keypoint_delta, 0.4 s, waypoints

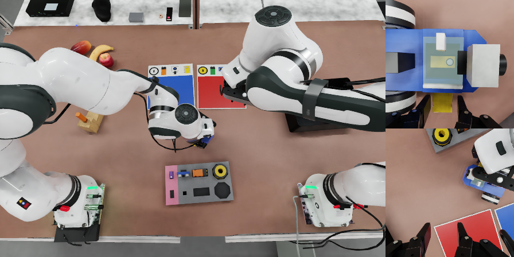R 161 642 357, 0 100 0, -95 0 30, 42. L -8 897 274, 6 100 5, 78 -1 -62, 42. Camera 936, -2 93 36, 100 2 0

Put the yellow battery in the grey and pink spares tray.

R500500500 L498497500469500525531499476
